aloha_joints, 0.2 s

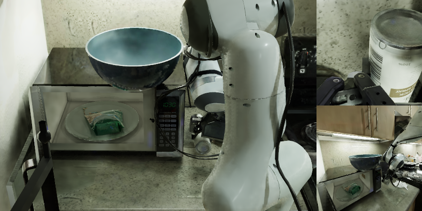R joints 32 12 -27 -142 90 163 -74, 521 28 90, 42 27 -87, 0 96 29, 52. Camera -675 237 928, 86 -5 -51, -5 -100 0
[0.564, 0.202, -0.467, -2.473, 1.573, 2.840, -1.288, 0.60]

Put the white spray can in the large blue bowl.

[0.519, -0.045, -0.534, -2.569, 1.338, 2.711, -1.137, 0.13]
